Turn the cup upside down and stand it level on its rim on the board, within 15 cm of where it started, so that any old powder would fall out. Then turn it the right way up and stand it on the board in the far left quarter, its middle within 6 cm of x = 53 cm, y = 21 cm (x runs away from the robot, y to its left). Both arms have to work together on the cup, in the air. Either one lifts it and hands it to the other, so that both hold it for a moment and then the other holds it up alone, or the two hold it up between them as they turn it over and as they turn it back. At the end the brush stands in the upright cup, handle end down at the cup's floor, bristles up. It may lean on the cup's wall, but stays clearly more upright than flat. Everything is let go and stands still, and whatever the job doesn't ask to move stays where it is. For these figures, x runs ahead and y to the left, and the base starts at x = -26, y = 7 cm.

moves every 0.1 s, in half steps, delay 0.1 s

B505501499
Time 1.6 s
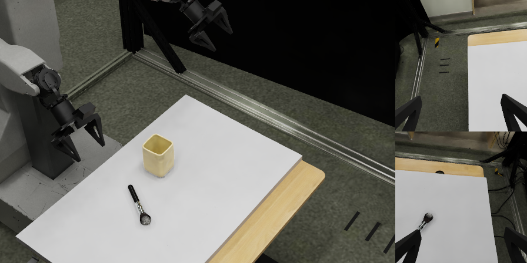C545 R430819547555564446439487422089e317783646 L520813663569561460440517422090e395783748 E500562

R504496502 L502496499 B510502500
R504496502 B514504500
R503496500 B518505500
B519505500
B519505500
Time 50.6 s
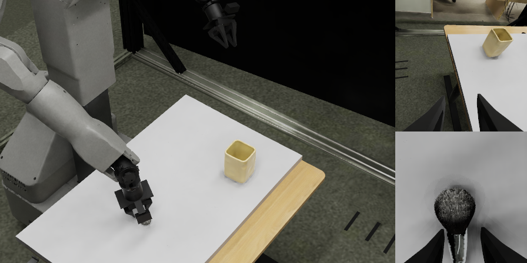C545 R456897559513599506407514465032e372775590 L528838691541551424421478442036e481730799 E500562

R497502500500500500488
R497500500501500502488
R498500501501500502488
R500500500500500500489
R500500500500500500489
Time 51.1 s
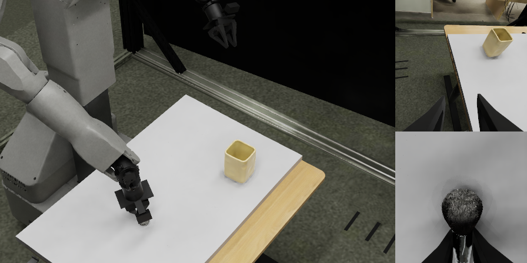C545 R457897559513599506407514465019e372775590 L528839691541551424421478442036e481730799 E500562

R500500500500500500494
R500500500500500500494
R501472502500500500494
R501446502500500500504
R522418509496494491500
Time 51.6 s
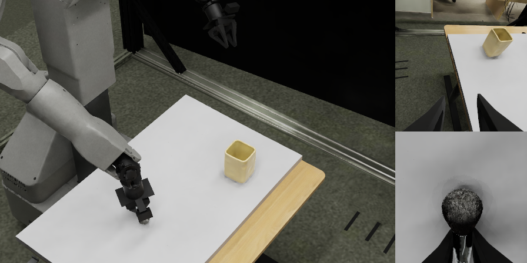C545 R460891560514599506407515465019e369774589 L528839691541551424421478442036e481730799 E500562

R518414507490490490500
R530422517484484485500
R545432524479480478500
R556436528479480476500
R557436532480480477500e478500507
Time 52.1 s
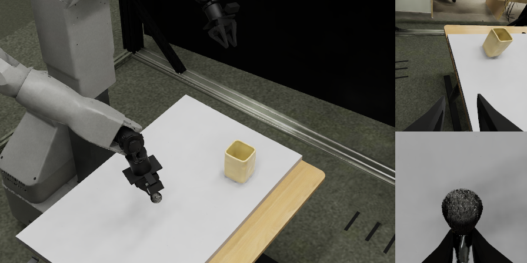C545 R469872563528596494416521450019e359773587 L528839691541551424421478442036e481730799 E500562

R556436531479478478500e483500508
R558436534480480477500
R560436533480480477500
R561434532479478476500
R561440525478478477500
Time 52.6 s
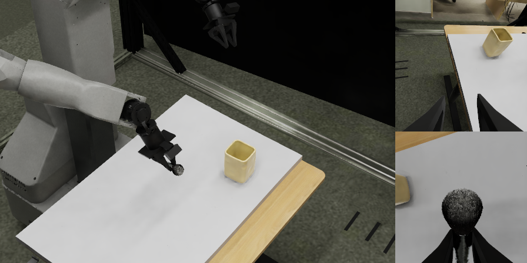C545 R484857573548586484432525431019e357773587 L528839691541551424421478442036e481730799 E500562

R568442521478480477500
R573448521480482477500
R571454525483482478500
R553468518488486484500
R554476522488486484500e526508511
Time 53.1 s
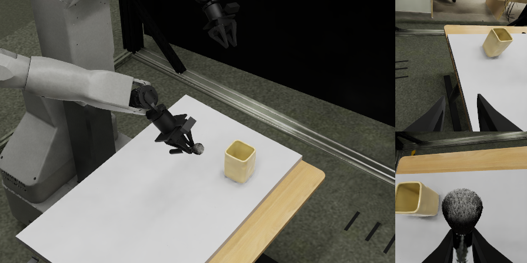C545 R499846578565574481449523417019e361772586 L528839691541551424421478442036e481730799 E500562

R562478523484486482500e532510516
R553484528486488485500
R560484533488486484500
R568484527485484484500
R560488517486488485500
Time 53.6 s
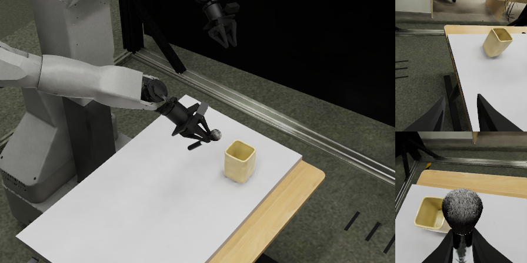C545 R512844585576562480463517409019e369774588 L528839691541551424421478442036e481730799 E500562

R565484524487488482500
R569488529484486482500
R564494529486486485500
R563490528489486486500
R560488523488486487500
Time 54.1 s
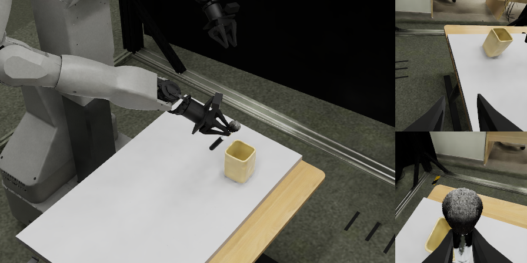C545 R528842592586548484476510404019e380775591 L528839691541551424421478442036e481730799 E500562

R553490518488490487500e543502520
R545490516492492489500e536504521
R534494519494492492500
R526496515495492494500
R523494508495494494500
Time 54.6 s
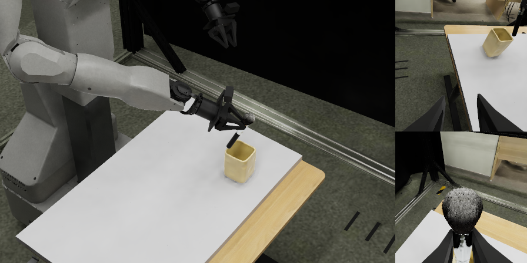C545 R537841597591540487484505401019e388775594 L528839691541551424421478442036e481730799 E500562

R521494504495496494500
R516496505496496495500
R518494511496496495500
R518494511496496495500
R516496508498496497500
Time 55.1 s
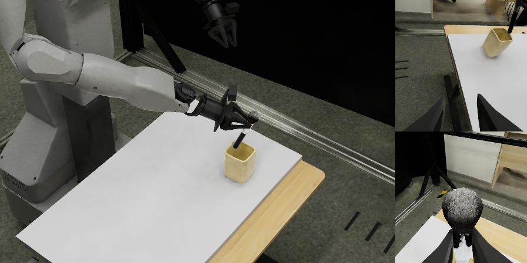C545 R541841597592536488486502401019e392774595 L528839691541551424421478442036e481730799 E500562

R510496503
R506496501
R503496500
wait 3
R499522496
R496546491
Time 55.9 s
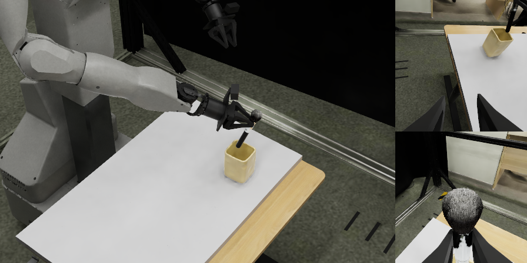C545 R543841598593535489488502401019e395774596 L528839691541551424421478442036e481730799 E500562

R490570490
R489574498
R492574503
R495572506
R498564507
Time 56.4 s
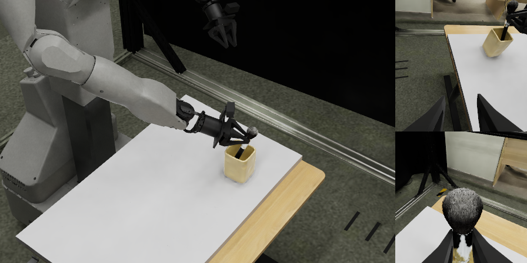C545 R539860596593535489488501401019e401775603 L528839691541551424421478442036e481730799 E500562

R499558506
R501540504
R504526502
R507508502
R504500499
